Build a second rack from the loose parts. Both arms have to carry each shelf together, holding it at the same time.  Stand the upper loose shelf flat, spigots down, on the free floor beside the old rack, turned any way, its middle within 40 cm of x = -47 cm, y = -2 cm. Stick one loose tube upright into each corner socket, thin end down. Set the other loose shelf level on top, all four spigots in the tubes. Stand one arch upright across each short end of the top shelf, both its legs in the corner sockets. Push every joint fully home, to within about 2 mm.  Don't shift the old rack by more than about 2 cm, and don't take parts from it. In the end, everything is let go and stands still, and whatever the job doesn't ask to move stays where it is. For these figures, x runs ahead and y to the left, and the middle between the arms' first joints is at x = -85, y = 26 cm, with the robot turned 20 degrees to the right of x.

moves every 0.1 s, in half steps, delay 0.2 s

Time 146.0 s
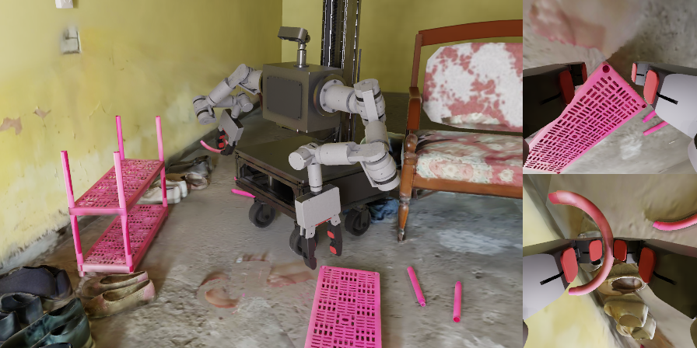C520 R439715942470586541553551432003e421621851 L564732646514599505585485550106e592609590

R674578456487512475498e543542531
R705578447484516472498e553544536
R723570434482518471498e565546546
R734558423481520473498e574542551
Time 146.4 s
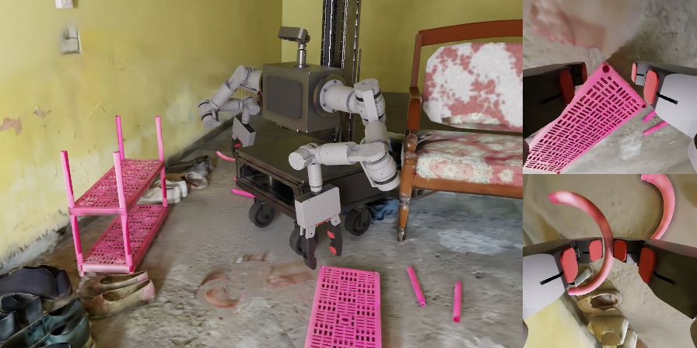C520 R470729934487593536554537424003e428628856 L564732646514599505585485550106e592609590

R733544416483520474498e581538554
R725530411483520475498e585530555
R708518410485522480498e589520556
R686508413486522485498e590512554
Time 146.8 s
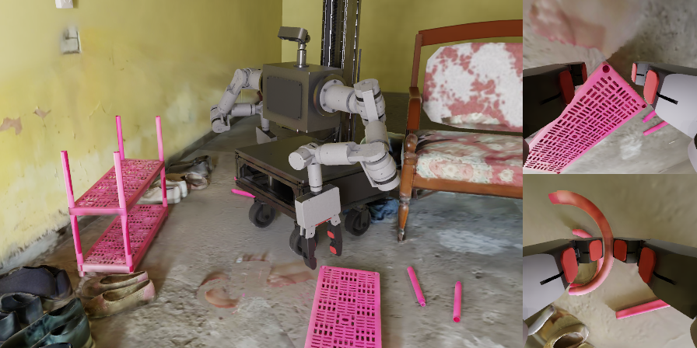C520 R518741917510597523547516413003e443636866 L564732646514599505585485550106e592609590

R658500421489520488498e584502551
R633494434492516491498e577494546
R607494444494514494498e571490540
R581494457495512496498e558486534
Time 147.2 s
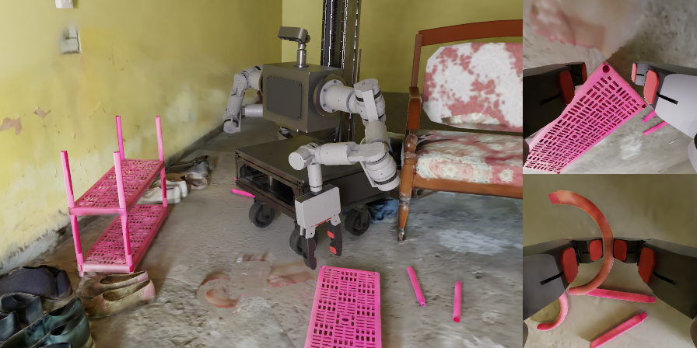C520 R554742899522597511534503406003e461638877 L564732646514599505585485550106e592609590

R559496469496508499498e548486526
R540496479498506499498e536488520
R524498491e520492511
R509500497e507498504
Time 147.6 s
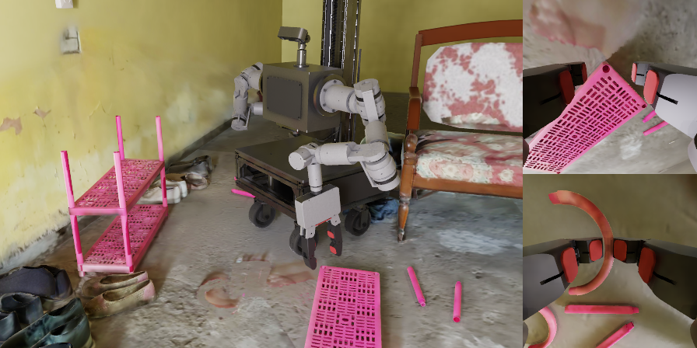C520 R570742890525597506527499404003e473636883 L564732646514599505585485550106e592609590

hold
hold
hold
hold
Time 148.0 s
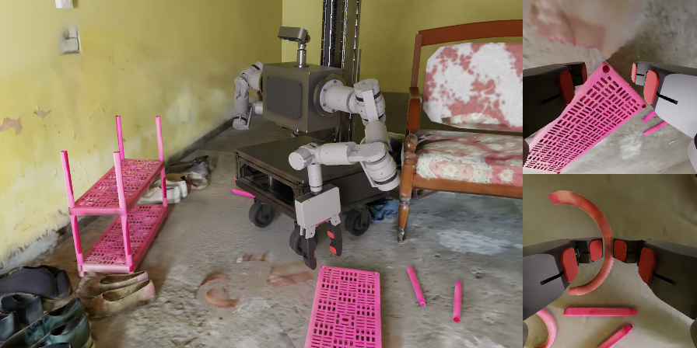C520 R572741890526596506526499403003e475635884 L564732646514599505585485550106e592609590

R502522501e500506494
R502566501e501518484
R499576497e500520481
R497540497e499510489
R501508498
hold
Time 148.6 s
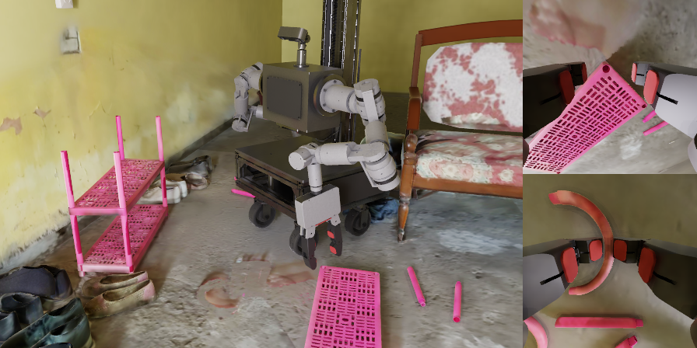C520 R571753890524597506527499404003e475637882 L564732646514599505585485550106e592609590

hold
hold
R500500500500500500540
R500498500500500500540
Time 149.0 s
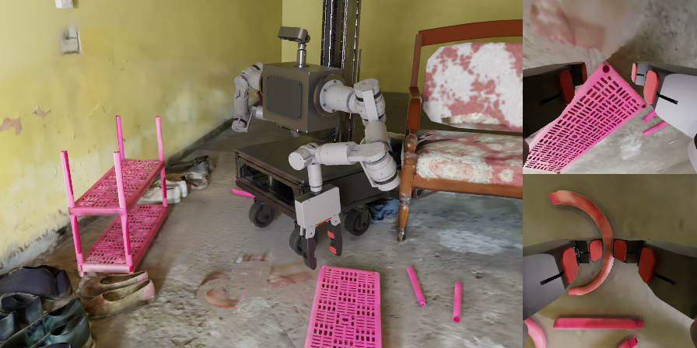C520 R571753890524597506527499404003e475638882 L564732646514599505585485550106e592609590

R500498500500500500540
R500498500500500500540
R500498500500500500540
R500498500500500500526
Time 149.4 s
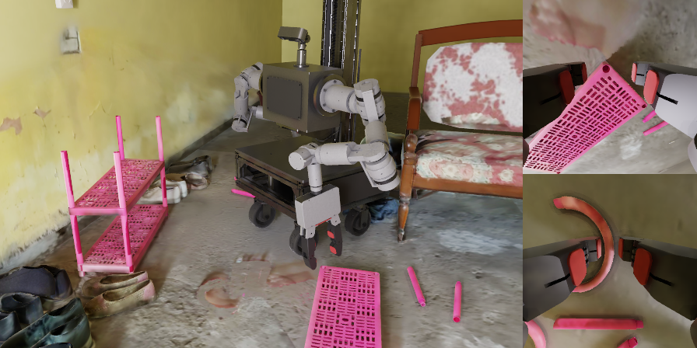C520 R571753890525597506527499404069e475638882 L564732646514599505585485550106e592609590

R500498500500500500511
hold
R500468500
R500436500
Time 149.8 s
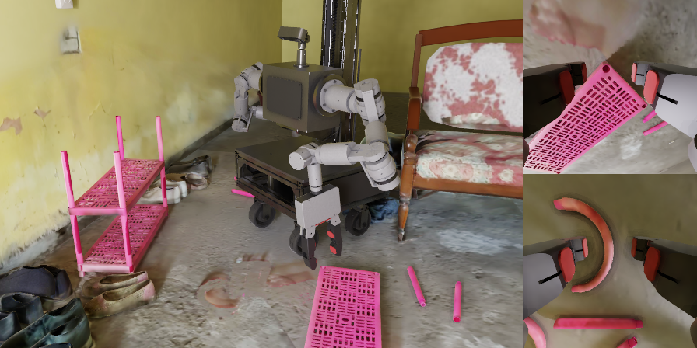C520 R571753890525597506527499404106e475637882 L564732646514599505585485550106e592609590

R501420503
R499418502
R499452502
R499486502
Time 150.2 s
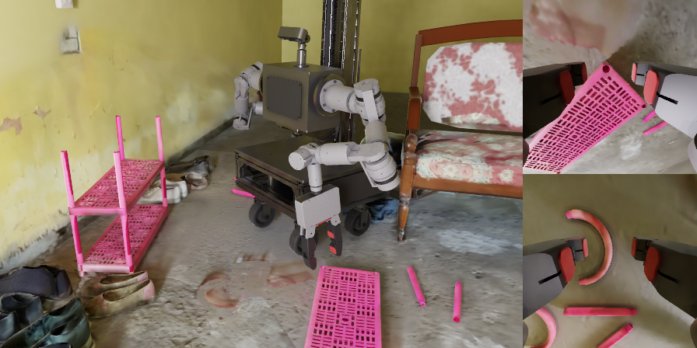C520 R572740890525597506526499404106e475635885 L564732646514599505585485550106e592609590

hold
hold
hold
L497512501
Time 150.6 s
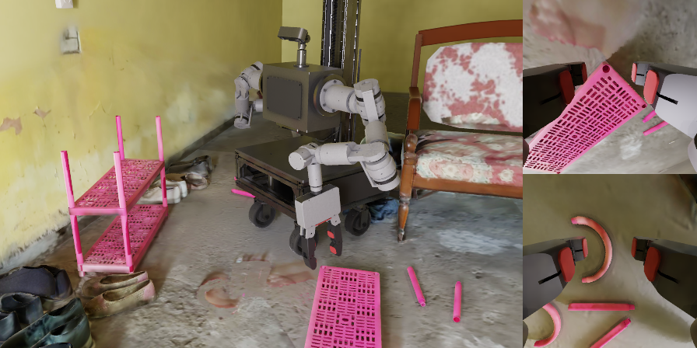C520 R573735890526596506526499403106e476633886 L564732646514599505585485550106e592609590

L497524501
L499530504
L499530502e518544516
L499528502e524550518
L503526503
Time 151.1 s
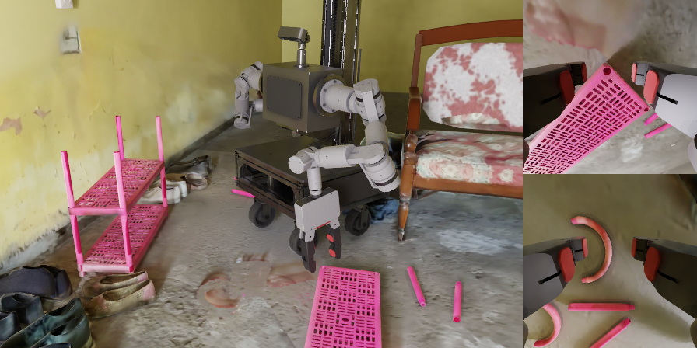C520 R573735890526596506526499403106e476633886 L563737646514599505585485550106e592612591

L501524503
L498514499
L499512502e518532514
L499516502e523540520
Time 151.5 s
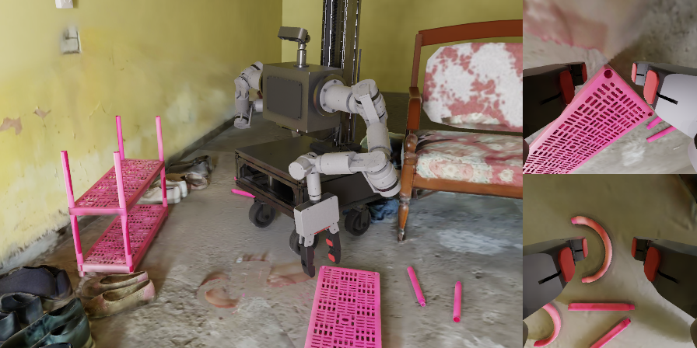C520 R573735890526596506526499403106e476633886 L563741647514599505585485550106e594618593

L503518503
L502516501
L500514500
L497512501e518528516
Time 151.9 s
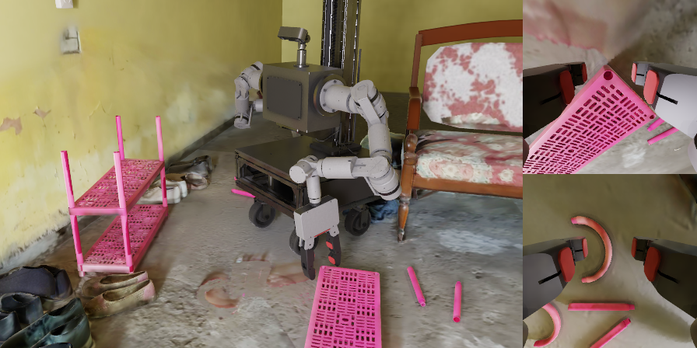C520 R573735890526596506526499403106e476633886 L563745647514599505585485550106e597623596

L499510502e521532519
L503510503500500500500
L502510501
L500508500
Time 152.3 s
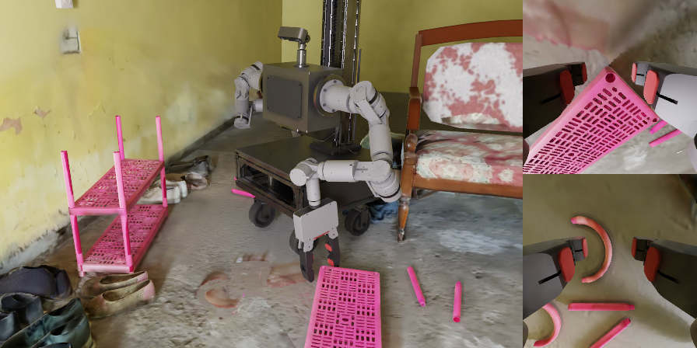C520 R573735890526596506526499403106e476633886 L563747647514599505585485550106e599627598

L500508500e514522515
L500506500e517526518
L502506501
L501506503
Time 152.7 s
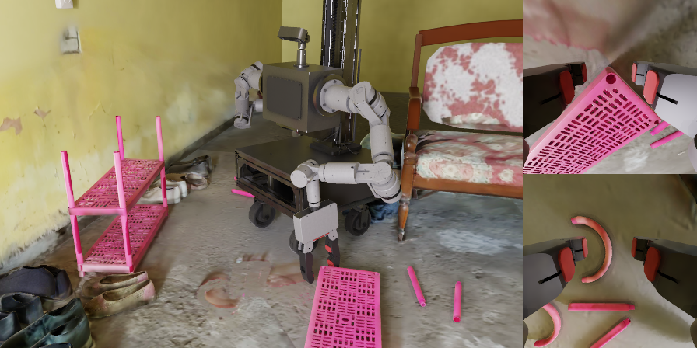C520 R573735890526596506526499403106e476633886 L563749647514599505585486550106e601630600

L499506502
L500504500e512518514
L500504500e515520518
L502506501
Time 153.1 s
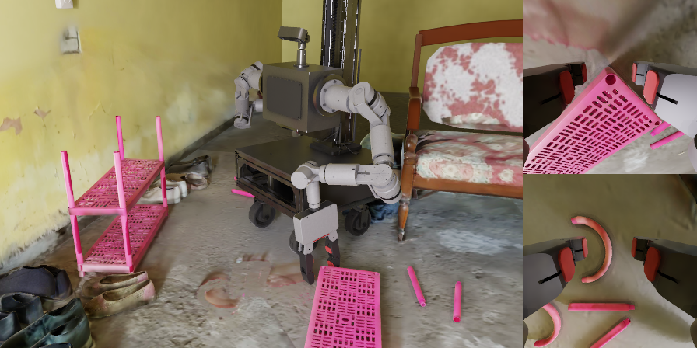C520 R573735890526596506526499403106e476633886 L563750647514599505585486550106e602632601

L501506503499502502500
L500504500
L500504500
L500506500e507518517
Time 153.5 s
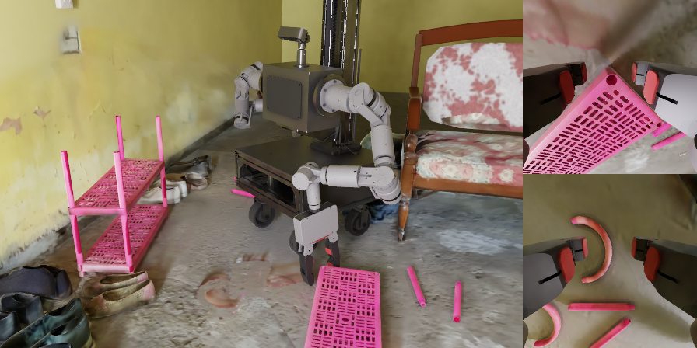C520 R573735890526596506526499403106e476633886 L563751647513599505585486550106e604634604

L500506500e508520520
L501504503
hold
hold
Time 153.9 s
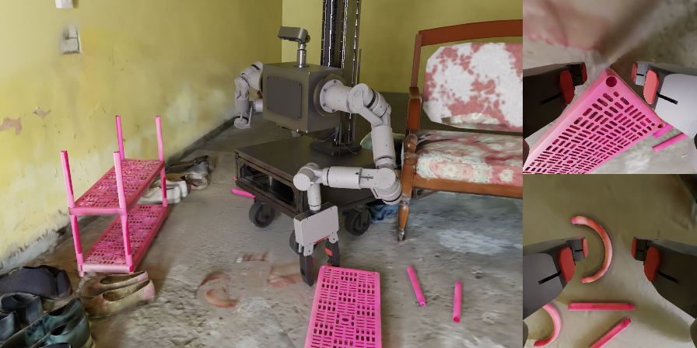C520 R573735890526596506526499403106e476633886 L563752647513599505586487550106e606636605

hold
hold
L500502500500500500460
L500504500500500500460
L500504500500500500460
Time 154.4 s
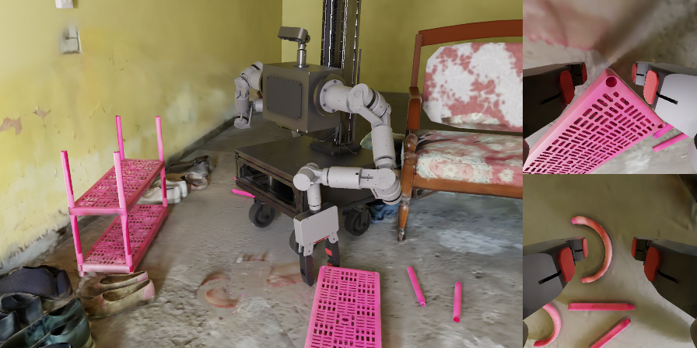C520 R573735890526596506526499403106e476633886 L563752647513599505586487550082e606637606

L500504500500500500460
L500504500500500500487e506514515
L500504500500500500488e505516516
hold
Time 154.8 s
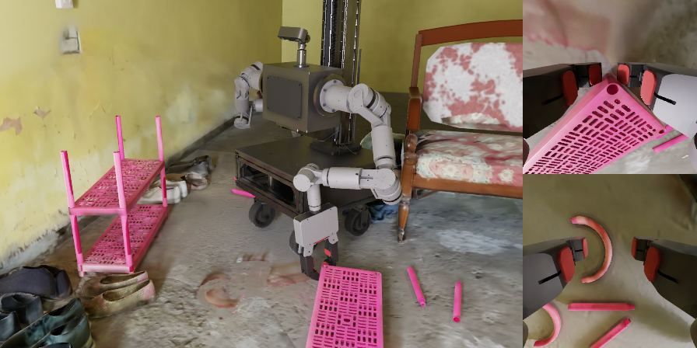C520 R573735890526596506526499403106e476633886 L563753647513599505586487550012e606637606

hold
hold
hold
L487496500497498501498
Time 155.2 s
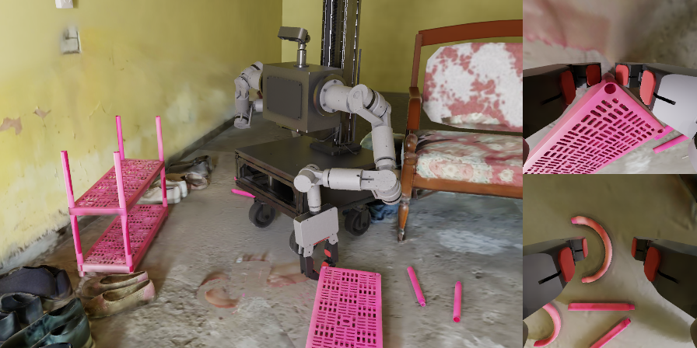C520 R573735890526596506526499403106e476633886 L563753647513599505586486549003e607639608

L477492501497496503498
L479492501497494503498
L477496501498494506498
L473498504498494506498e504518520
L470498503498494506498e502524526
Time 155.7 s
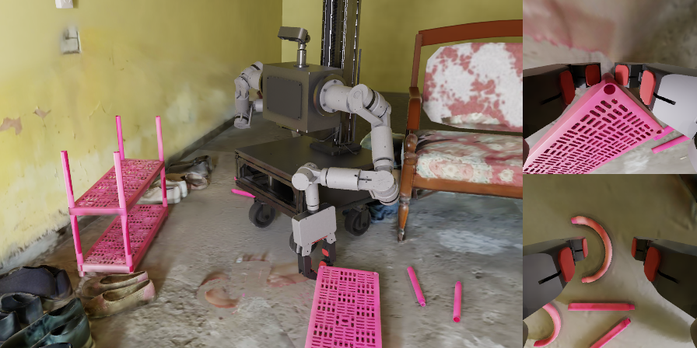C520 R573735890526596506526499403106e476633886 L560752647512599503584489552003e605640609

L477500505498496506498
L475500505498496506498
L473498504498496506498
L471498505498496506498e498520525
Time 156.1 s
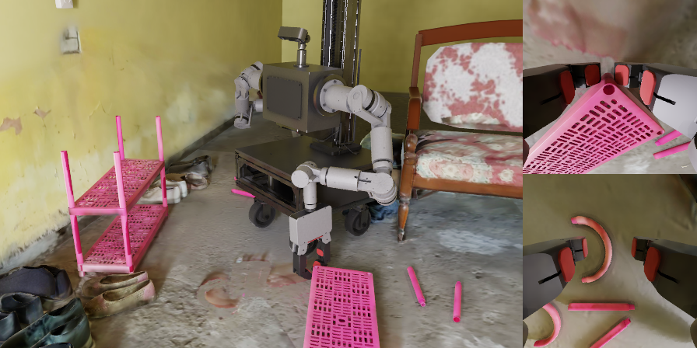C520 R573735890526596506526499403106e476633886 L554752646507600501583494556003e605643612

L471498505498494506498e501524530
L475500506498494506498
L473500504499496504498
L471498505499496502498
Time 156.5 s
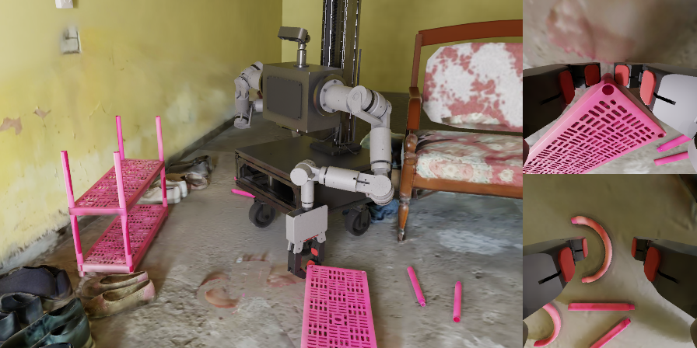C520 R573735890526596506526499403106e476633886 L548752647502600499581498559003e604646616

L470498507499494502498e482518524
L469498505e483518526
L473500506500496500498
L475500505500496500498
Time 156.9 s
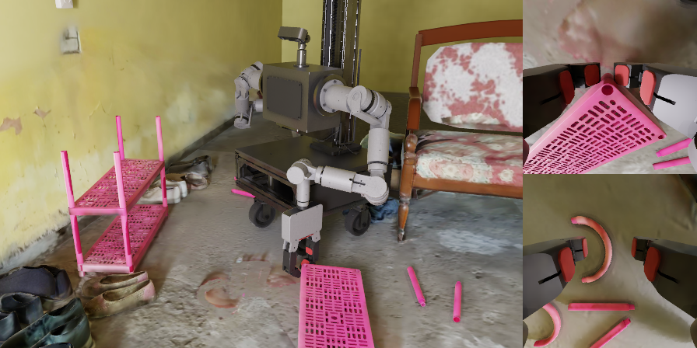C520 R573735890526596506526499403106e476633886 L542751648501600499579500562003e601648619

L471498505502494501498
L482498503
L493498502e501506511
Le503506509
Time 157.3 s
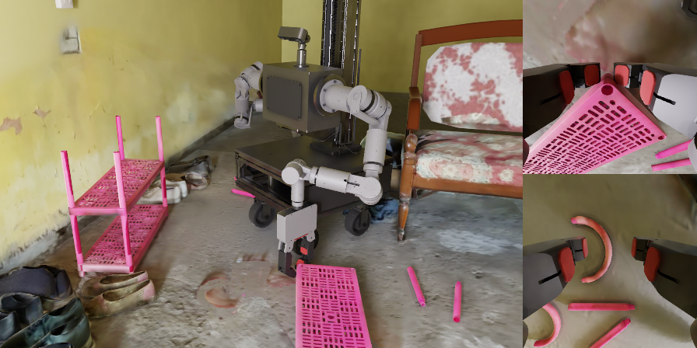C520 R573735890526596506526499403106e476633886 L537752649501600499577500564003e597650621

hold
L499500502500500500540
L499498502500500500540
L501498503500500500540
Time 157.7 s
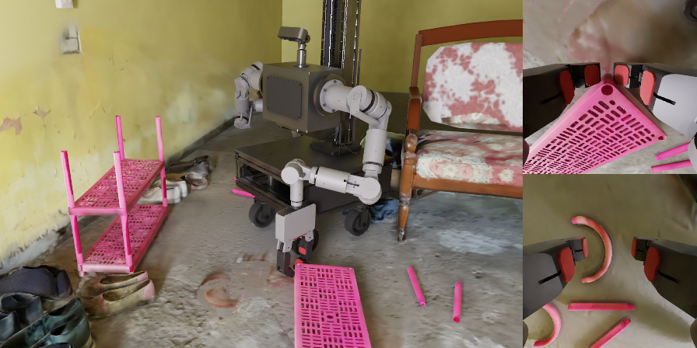C520 R573735890526596506526499403106e476633886 L536751648501600499576500564011e597650622

L500498500500500500540
L500498500500500500540
L500498500500500500527e505506510
L500498500500500500512e505508512
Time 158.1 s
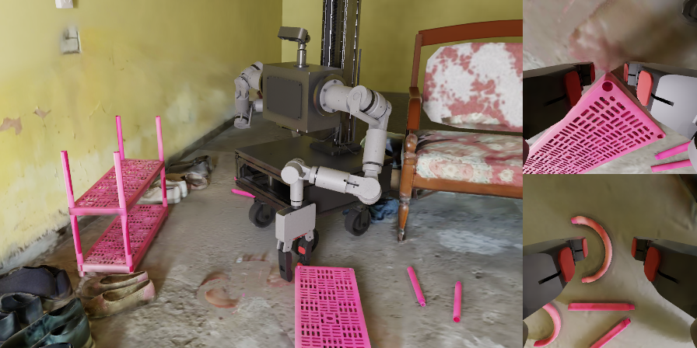C520 R573735890526596506526499403106e476633886 L536751649501600499576500564088e597650622

hold
L499464502
L499428502
L497412501
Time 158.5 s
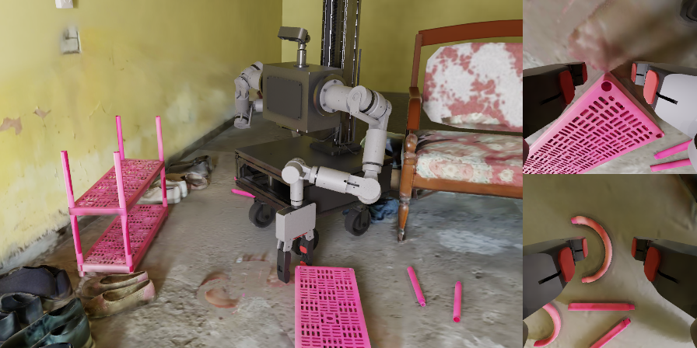C520 R573735890526596506526499403106e476633886 L537750649501600500576499564106e596651623

L498410499
L498446499
L498484499e495506509
Le503508511
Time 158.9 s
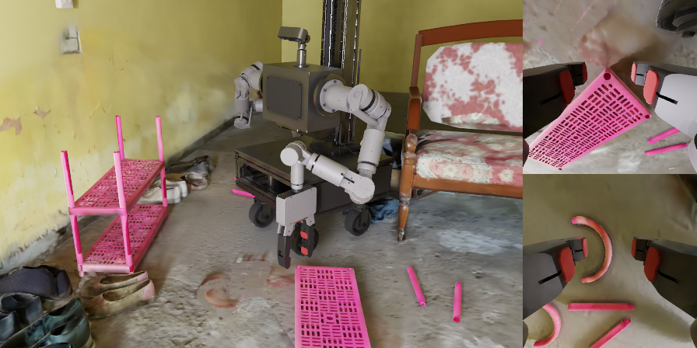C520 R573735890526596506526499403106e476633886 L536733649501600500577500564106e591649622

hold
hold
hold
L501512498
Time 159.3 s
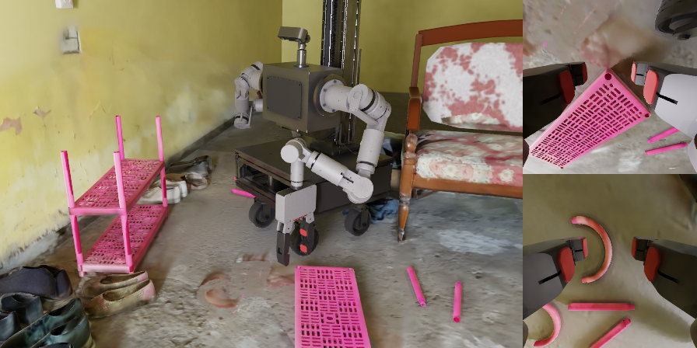C520 R573735890526596506526499403106e476633886 L536732649500600500577500564106e590650623

L501524496
L503528497
L503528497e522510511
L501528496499502502500e519510513
L503526497
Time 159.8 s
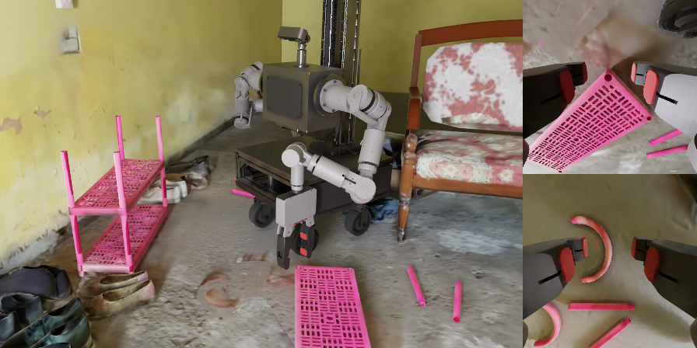C520 R573735890526596506526499403106e476633886 L537736649500600500577500564106e593650623

L503524497
L501516496
L501514498
L501516498
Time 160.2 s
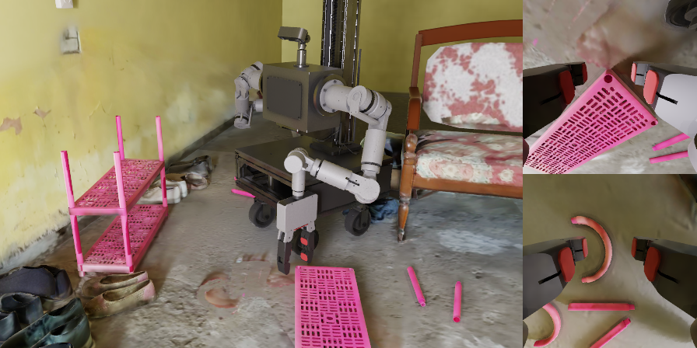C520 R573735890526596506526499403106e476633886 L537741648499600500577501564106e597652625

L501518496
L501516498
L501514498
L501512498e501494492
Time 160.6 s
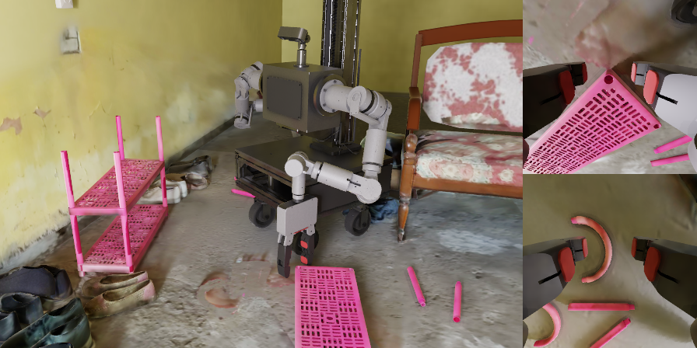C520 R573735890526596506526499403106e476633886 L537744648499600500577501564106e598652625

L501510498e499494491
L503510499
L500510500
L500508500
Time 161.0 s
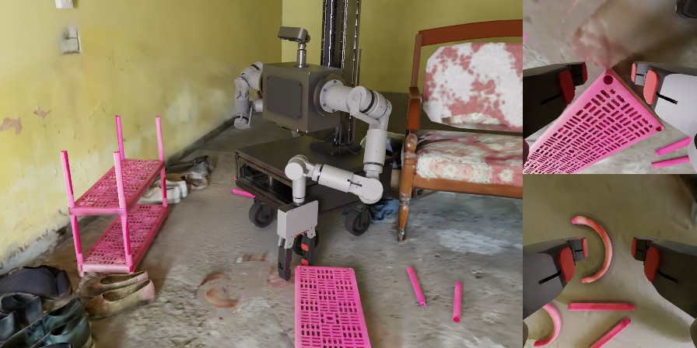C520 R573735890526596506526499403106e476633886 L537747647500600500577501564106e599651624

L500506500
L501506498
L501508498
L500506500
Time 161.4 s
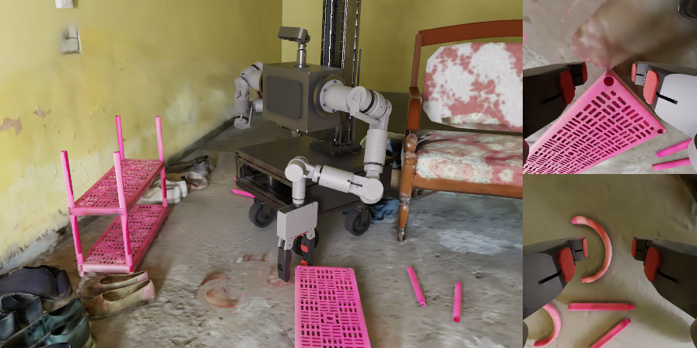C520 R573735890526596506526499403106e476633886 L537748647499600500577501564106e600651624

L500504500
L500504500e496494492
L500506500e497494491
L503506499
